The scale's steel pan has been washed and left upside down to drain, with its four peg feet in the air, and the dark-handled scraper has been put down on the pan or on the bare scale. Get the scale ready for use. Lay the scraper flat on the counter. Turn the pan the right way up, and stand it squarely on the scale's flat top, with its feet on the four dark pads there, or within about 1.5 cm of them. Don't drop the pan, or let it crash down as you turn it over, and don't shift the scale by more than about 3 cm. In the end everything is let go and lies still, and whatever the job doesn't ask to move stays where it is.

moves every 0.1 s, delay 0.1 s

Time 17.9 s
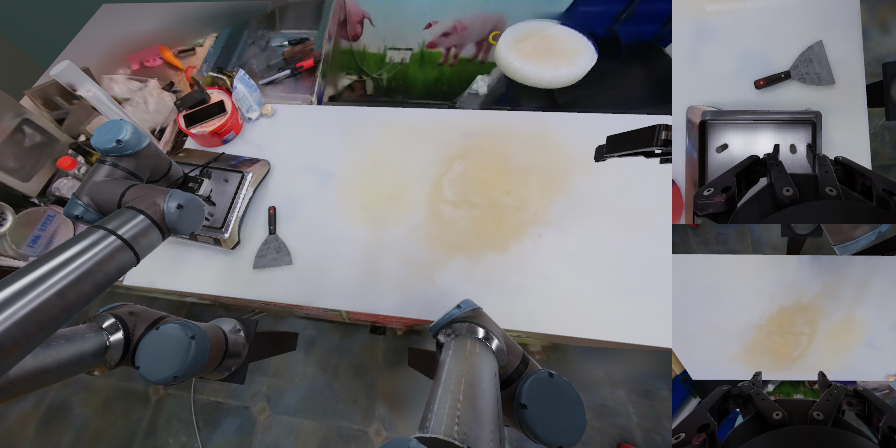C566 R604588315505588548401499511087 L391662333498600503479502402045

L500507500
L500504500
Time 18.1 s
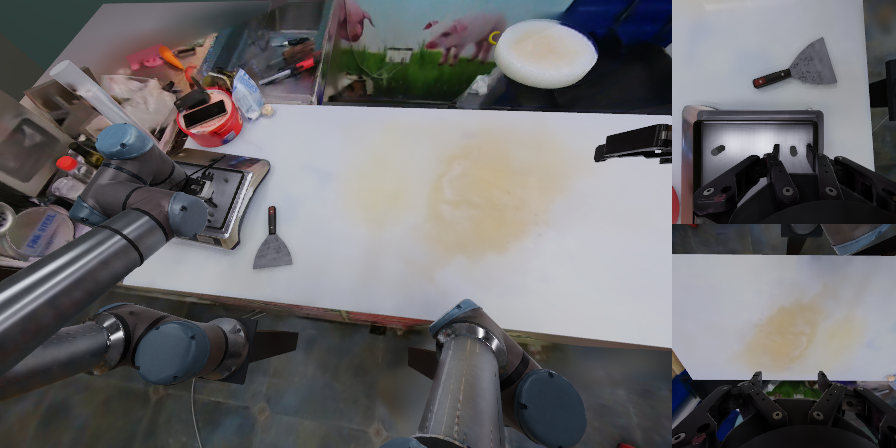C566 R604588315505588548401499511087 L391663333498600503479502402045

hold
hold
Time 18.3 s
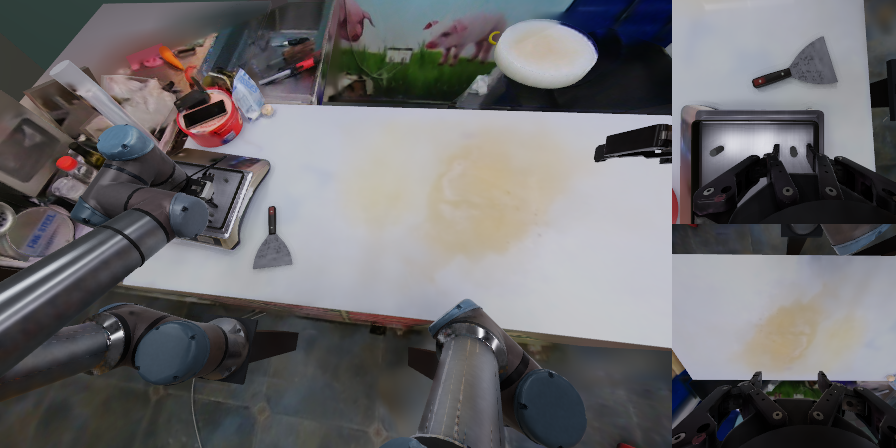C566 R604588315505588548401499511087 L391663333498600503479502402045

hold
hold
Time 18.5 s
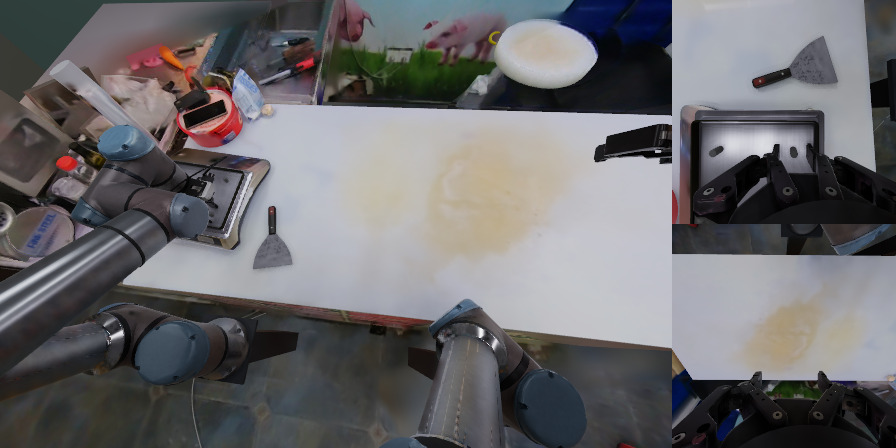C566 R604588315505588548401499511087 L391663333498600503479502402045

hold
R488501502500500503463 L500499500500501500460
R475502504499499505463 L500499500500501500460
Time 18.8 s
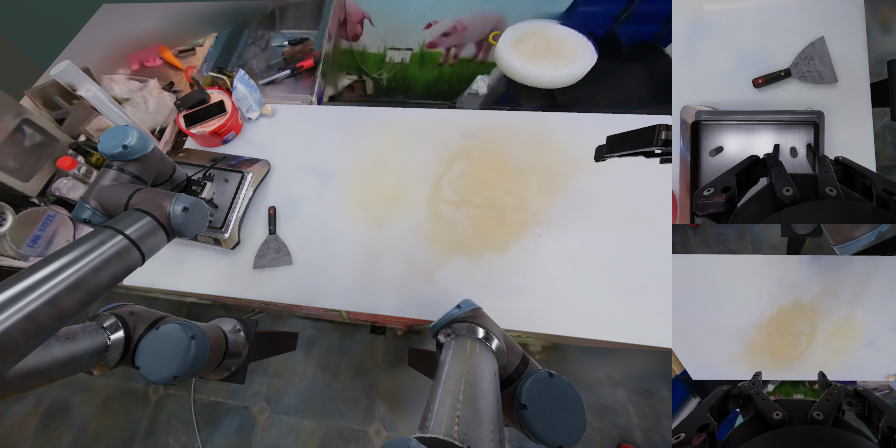C566 R603588315504588548401498511087 L391663333498600503478502402045

R452504508499498511463 L500499500500501500460
R432505511498497515490
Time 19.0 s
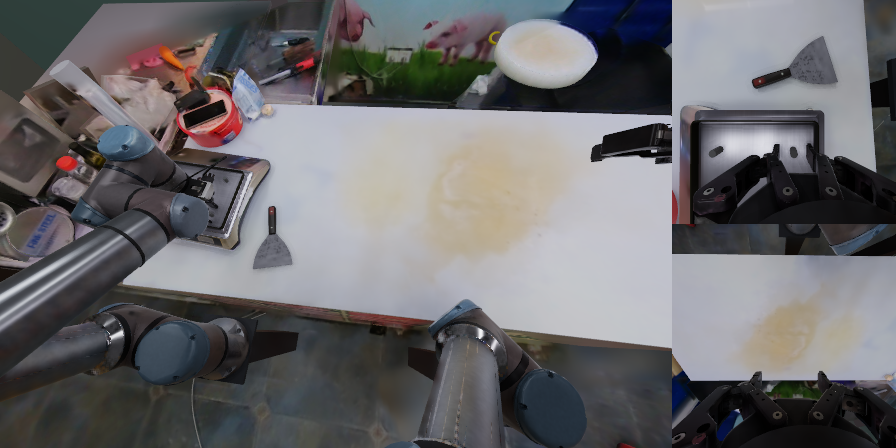C566 R600588315502588547401496511080 L391663333498600503478502402032

R415506513497496518471 L500499500500500500469
R404507515497496521486 L500499500500500500484
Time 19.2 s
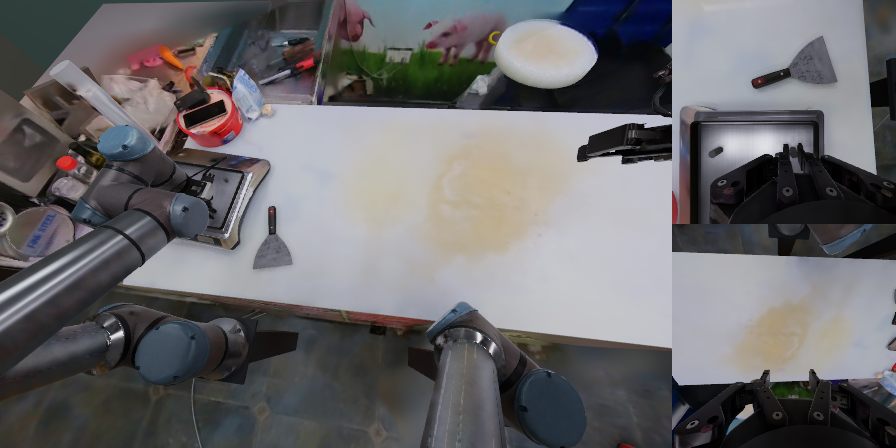C566 R591589317495588547401490510050 L391663333498600503478502403013

R398507515497496522500 L500499501500500500488
R394508515496496523500 L500500501500500500488
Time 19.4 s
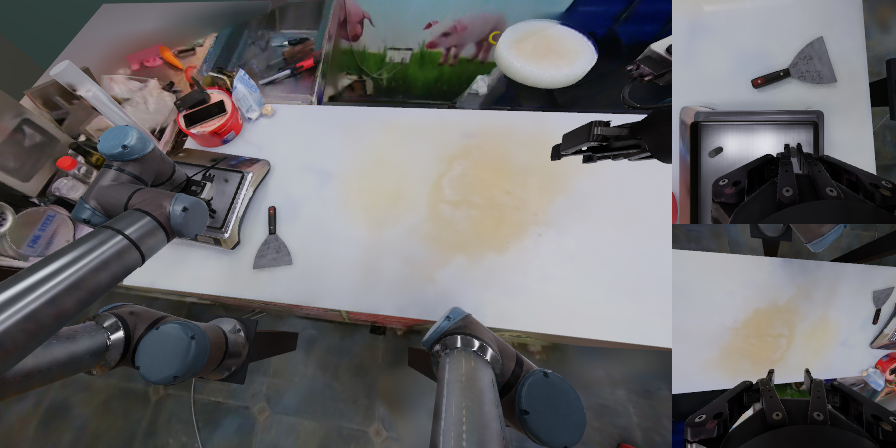C566 R580589319487588546402481508050 L391663333498600503478502403013

R392508515496496523500 L499494501499500498488
R392509515496496523500 L499488501499500496490
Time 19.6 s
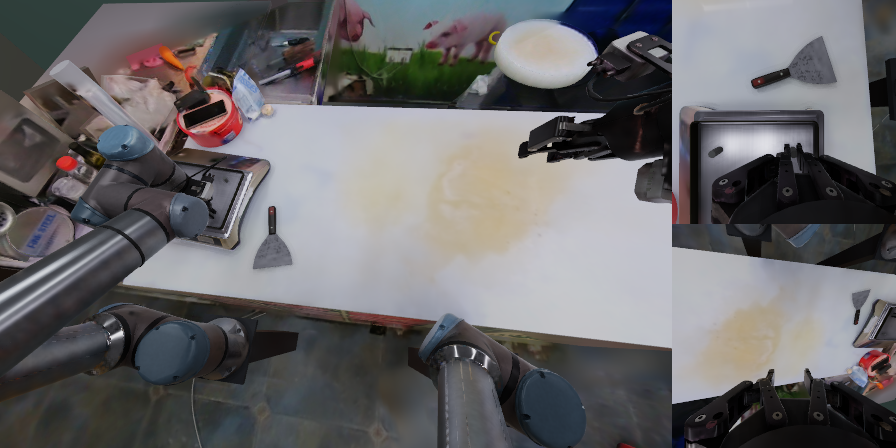C566 R567590321478587544404472507050 L391663333498600503478502403013

R391508515496496523500 L498480501498500492490
R391508515496495524500 L497473501497500489490
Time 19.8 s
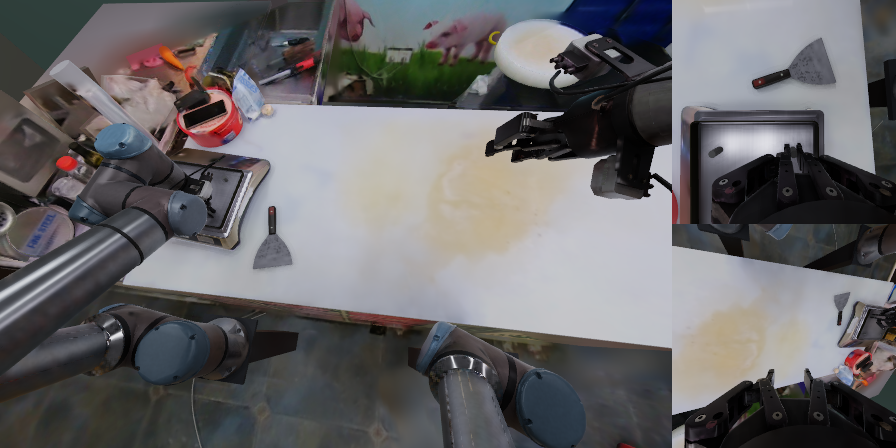C566 R554591323469585542407463506050 L391661333500600502478502403013

R391508515496495524500 L496466501496500487490
R391508515496495524500 L496462502495500485490
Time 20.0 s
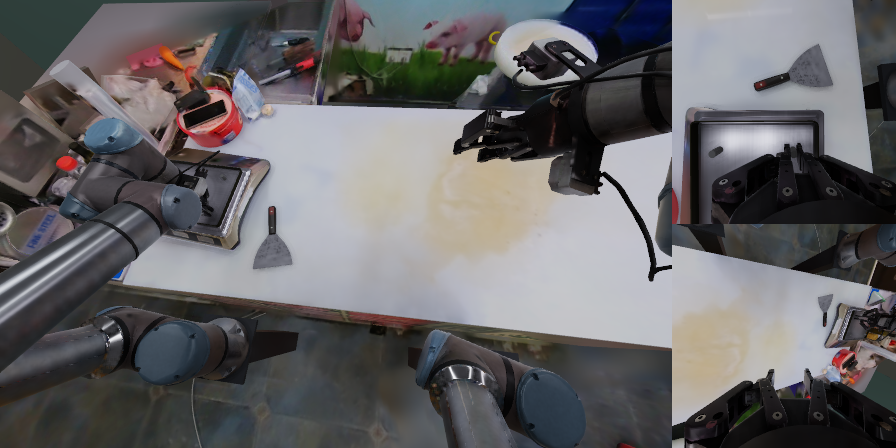C566 R541592325460582540411454504050 L391658333505600500478502403013

R391508515496495524500 L496459502495500484490
R391508515496496524500 L495457502495500483490
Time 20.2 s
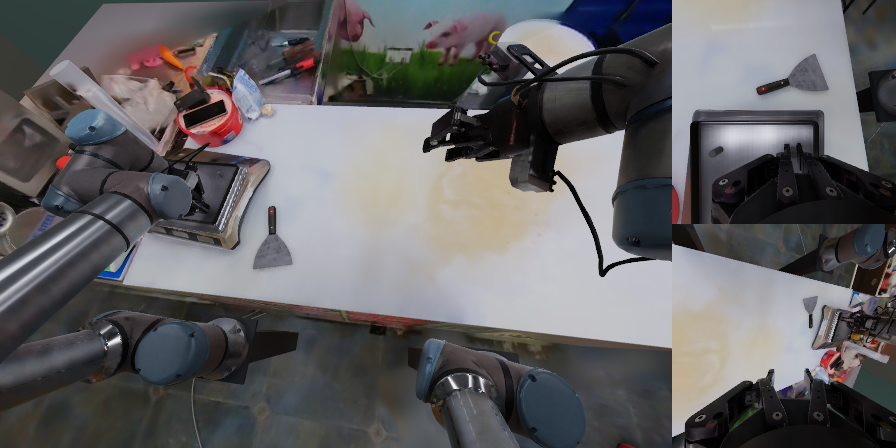C566 R525593327449577538418443503050 L390652334513599498478501402013

R391508515496496524500 L495456501495500482490
R391508515496496523500 L495456501495500481490
